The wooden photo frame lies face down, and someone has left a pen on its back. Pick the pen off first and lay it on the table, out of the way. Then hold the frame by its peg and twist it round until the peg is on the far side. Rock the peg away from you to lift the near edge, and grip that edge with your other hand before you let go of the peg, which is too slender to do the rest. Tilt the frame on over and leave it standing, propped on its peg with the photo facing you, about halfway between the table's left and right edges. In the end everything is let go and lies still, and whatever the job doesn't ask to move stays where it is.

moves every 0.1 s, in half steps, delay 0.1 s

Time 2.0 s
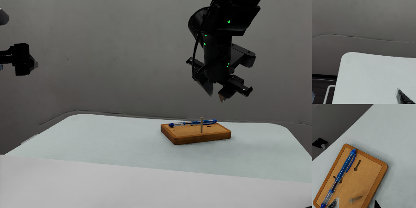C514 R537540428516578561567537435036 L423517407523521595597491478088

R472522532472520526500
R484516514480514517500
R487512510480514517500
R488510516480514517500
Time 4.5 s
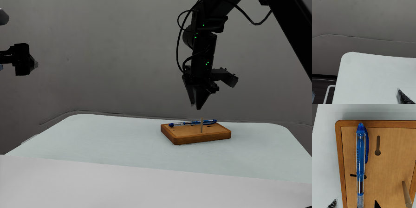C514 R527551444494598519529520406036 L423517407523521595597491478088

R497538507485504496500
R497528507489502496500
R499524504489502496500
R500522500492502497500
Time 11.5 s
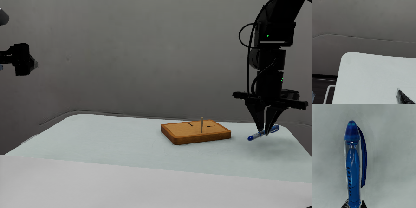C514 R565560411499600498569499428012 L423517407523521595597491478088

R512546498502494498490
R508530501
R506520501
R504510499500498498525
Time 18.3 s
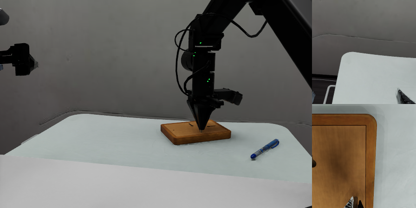C514 R530562431501600498530498404006 L423517407523521595597491478088

R487496484500480500495 L533516489486500484466
R477496469500470500495 L546526483479496479480
R468498460498464502495 L552528482476492477500
R468498464498468502495 L540522486481490479500
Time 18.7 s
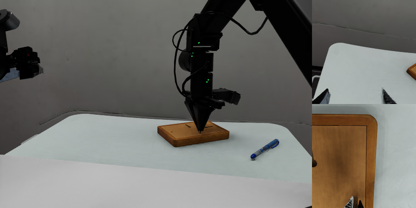C514 R528562427502600499540498408006 L432522404529529591595481476055

R466496464499466504495 L538518486482488476500
R466496461501462504495 L550518485482490472500
R469496466501468504495 L541512490486492476500
R466496464499466504495 L541508492484490472500
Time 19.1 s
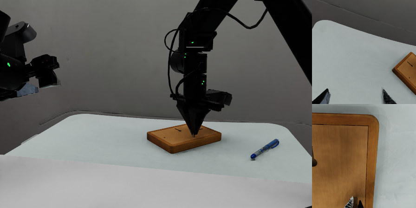C514 R523562420502600498558497419006 L442528399531538587593467482055

R464496461499462504495 L553514486479492469500
R471496468499470504495 L541510490484494476500
R466496464499468504495 L541510492484492474500
R463496457501462504495 L553516488479492469500
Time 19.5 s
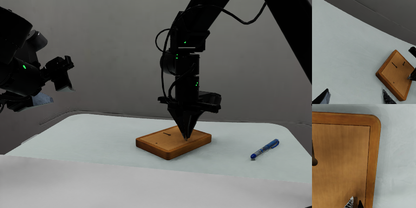C514 R518562414502600498573497432006 L451532396534545583588453489055

R456496448501454504495 L560520483475494465500
R452496448499452504495 L560518485472492464500
R464496461499452504495 L558518485470494462500
R476496471501452504495 L556518484470496462500
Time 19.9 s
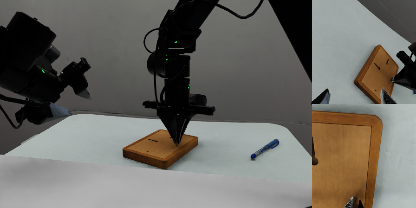C514 R511562405502600498589497454006 L461537393540552576578438501055

R486494486501444504495 L554516484470496464500
R491494495500434502495 L552516484470496464500
R494494499500418502495 L546514485470496464500
R494494501499412504495 L543512488471498466500
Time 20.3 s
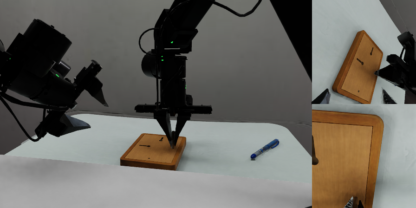C514 R509562402502600499599498489006 L471542390550556566564424516055

R494494501499436504495 L529504492480498477500
R494496501499438504495 L523502495482498476500
R494496499499434504495 L521506495480498477500
R494496499499438504495 L521506493481498479500
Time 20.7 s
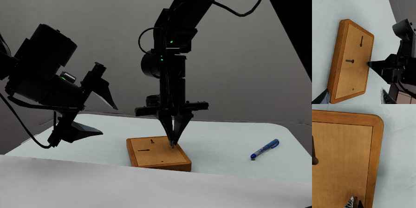C514 R509562402502600499595498532006 L476543388558556559551418528055

R494496499499440504495 L517506493483498480500
R494496499499440504495 L516504496483498480500
R494496499499438504495 L516504496481498479500
R494496499501454504495 L510502497486500484500
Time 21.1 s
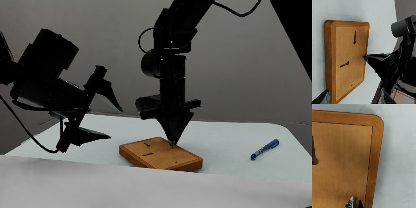C514 R510562402502600499577499564006 L480545387564555553540417538055

R494496499501456504495 L509504495486500484500
R494496499499452504495 L511504494483500482500
R492496497499466504495 L507502495488500488500
R491494495499484504495 L504498497495498493500
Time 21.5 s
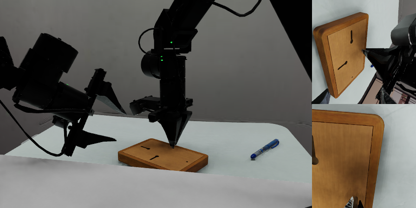C514 R510562402502600499556499583006 L482545386569553548532417546055

R493494495499494504495
R493494497
R493496497
R493494497
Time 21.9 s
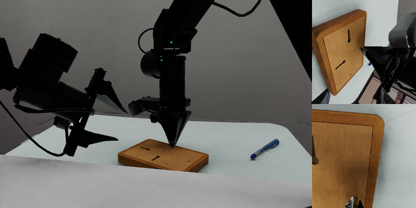C514 R510562402502600499553499585006 L482545386570552548530417547055

R493494497
R495496497
hold
hold
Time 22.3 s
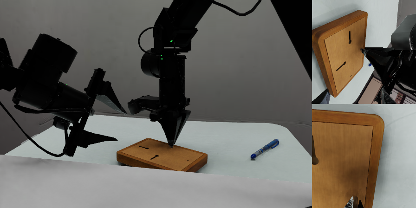C514 R509562402501600499552500585006 L482545386570553548529417547055

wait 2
R500498502493500505495
R503498504485498510495
R503500508474496516495 L508502503
R509504507466496519495 L519506503
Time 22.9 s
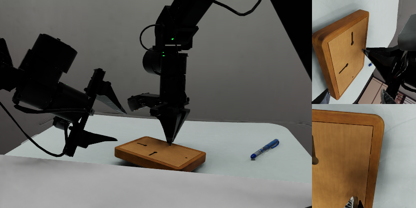C514 R508560403496600494551508586006 L482546386570553548530417548055

R508504501465494521495 L529504504
R506502497468494519495 L529502504
R503504495472494516495 L525502504
R499504492481496511495 L515502504
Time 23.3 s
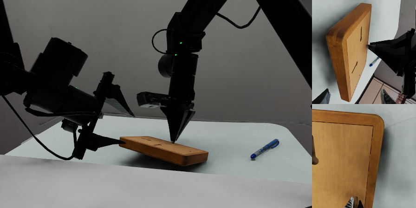C514 R510561405485596476547529583006 L486547386570553548530417548055

R501502492481498511495 L513500504
R501500496478496513495 L514500502
R500502498474496516495 L518500501
R505502495475498512495 L514500502
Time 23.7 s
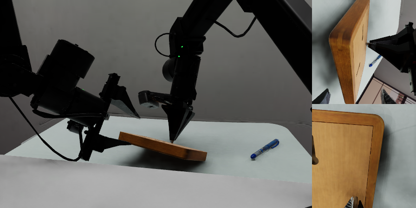C514 R510561406479592466542540581006 L489548387570553548530417547055

R503500492477498511495 L513502504
R501498492475498512495 L513502504
R499500490481498509495 L510500503
R500500486487500506495 L506498501
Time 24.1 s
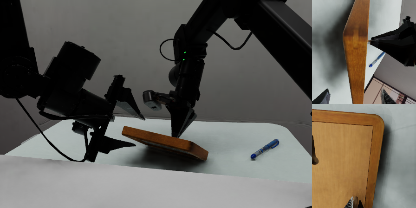C514 R511561407474586456538551577006 L491549387570553548530417548055

R500500488492502503495
R497500490492502503495
R497500492494502503495
R497498492494502503495
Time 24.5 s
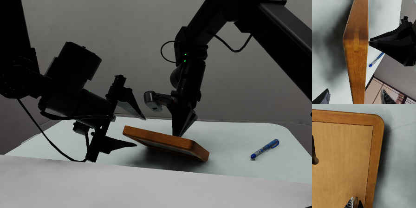C514 R511561407473585454538553576006 L492549387570553548530417547055

R499500494
R501502494
hold
hold
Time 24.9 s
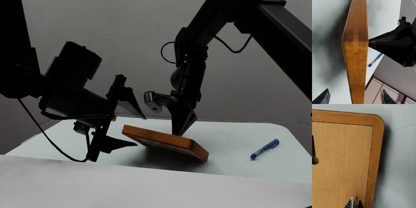C514 R511561406472584453538555575006 L492548387570553548530417547055

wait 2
L505504503
L511508508
L516510514500502498500
L516510514
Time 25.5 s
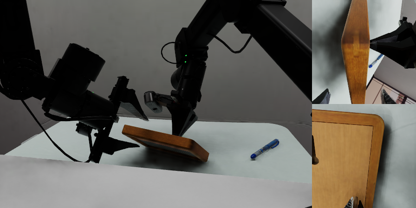C514 R511561406472583453538555575006 L493550388570553548530417548055

L516508510
L513506508
L511506506
L511508506
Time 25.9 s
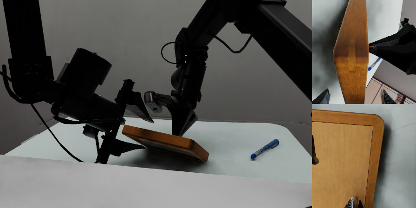C514 R511561406472583453538555574006 L496551390570552548529417548055

L511508506
L511506506
L507502503500504500460
L502500500500504500460
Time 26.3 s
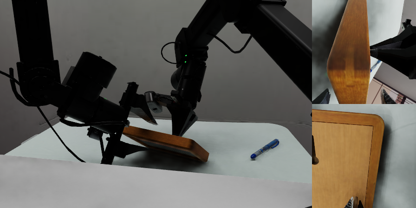C514 R511561406472583452538555574006 L498553392570552548529417548048

L500500498500502500469
L502500498500502500488
L500498500500502500489
L500498500500502500489
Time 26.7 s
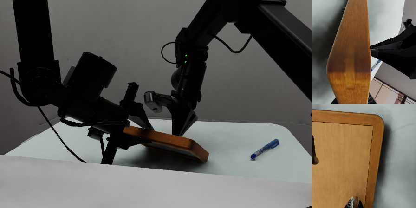C514 R511561406472583452538555574006 L498553392570553547530417548021

L502500498500502500489
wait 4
R500500502500500500517
R500500500500500500517
R500500502500500500512
R504502501
R504502501
